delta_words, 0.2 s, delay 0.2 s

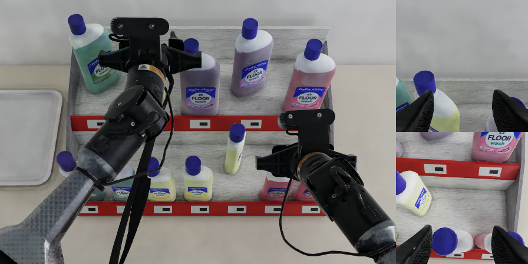R 180 737 356, 0 81 59, 100 -1 2, 55. L -75 607 515, 2 39 92, 100 0 -2, 55. Camera 967, 0 88 48, 100 0 0

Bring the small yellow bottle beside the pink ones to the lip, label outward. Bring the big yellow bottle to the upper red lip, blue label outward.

R left 28 up 3 away 25 tipaway 2 ccw 20 tipleft 1 open 1 L left 29 down 5 away 15 tipnear 1 cw 6 open 1
